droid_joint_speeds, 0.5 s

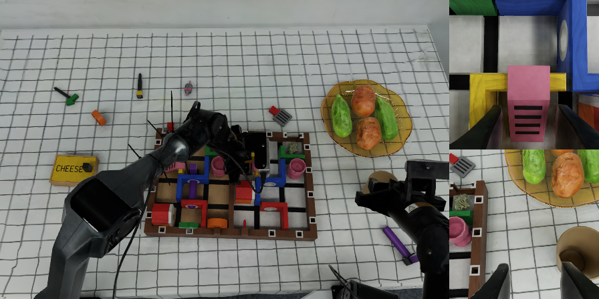R joints -18 41 -43 12 55 -16, 205 -322 240, 67 -7 -74, -10 -99 0, 31. L joints -39 125 -100 -26 55 67, 323 -84 66, -3 -42 -91, -100 7 0, 32. Camera 0 -2 866, 42 -3 -91, -4 -100 2

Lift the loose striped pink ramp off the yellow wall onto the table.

[0.00, 0.00, 0.00, 0.00, 0.00, 0.00, 0.69, -0.01, 0.04, -0.01, -0.01, -0.04, 0.00, 0.70]
